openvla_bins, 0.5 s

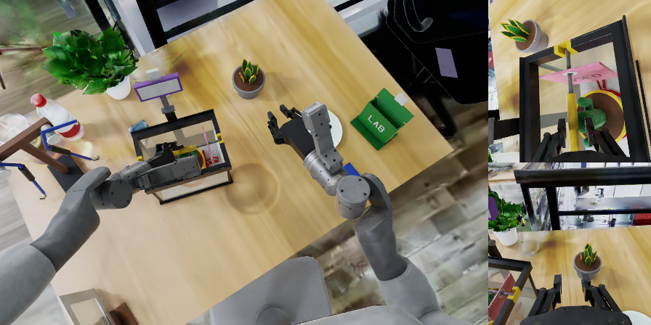R 75 -111 805, -50 -70 51, 86 -49 16, 26. L -161 -23 909, 42 -33 84, 25 94 24, 25. Camera 1025, 0 -31 -95

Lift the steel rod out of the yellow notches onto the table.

128 128 128 128 128 128 92 128 127 128 128 128 128 78
